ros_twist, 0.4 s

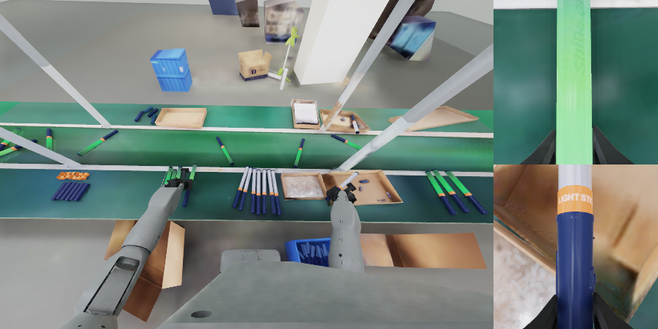R 464 -490 100, 41 -32 -85, -80 -57 -18, 26. L 559 436 38, 47 0 -88, -1 -100 -1, 26. Base. Head 0 57. Camera 158 59 914, 54 -1 -84, 0 -100 2

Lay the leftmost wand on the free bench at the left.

right_twist: {linear: {x: 0.036, y: -0.265, z: -0.004}, angular: {x: 0.00, y: -0.13, z: -1.05}}
right_gripper: {position: 0.010}
left_twist: {linear: {x: 0.008, y: 0.005, z: -0.031}, angular: {x: -0.01, y: -0.01, z: 0.01}}
left_gripper: {position: 0.010}
cmd_vel: {linear: {x: 0.000, y: 0.000}, angular: {z: 0.000}}
head: {pan: 0.00, tilt: 0.00}
